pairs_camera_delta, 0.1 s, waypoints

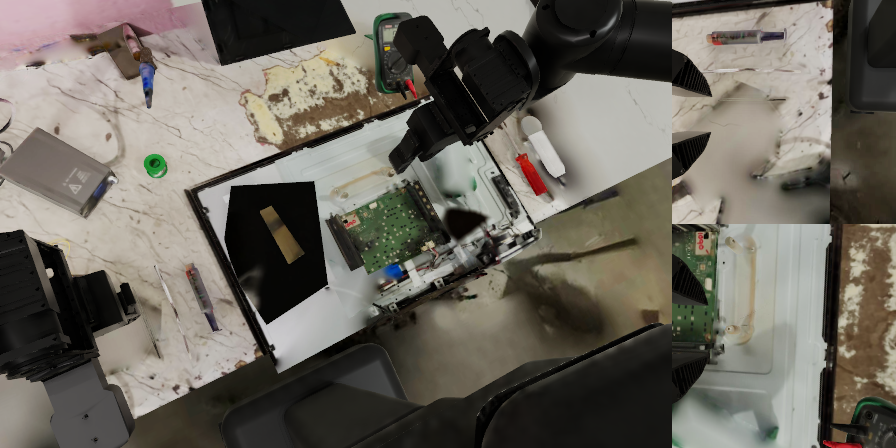R 119 -104 701, -21 28 94, 85 -42 32, 40. L -276 116 527, -22 25 94, -88 36 -31, 29. Camera 713, 21 -28 -94

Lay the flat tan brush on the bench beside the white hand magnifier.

R: position x=-109 y=+58 z=-30 rotation rx=-0.2 ry=-0.1 rz=-0.7 grip=+1 | L: position x=-18 y=+6 z=-6 rotation rx=+0.3 ry=-0.3 rz=-0.6 grip=+1
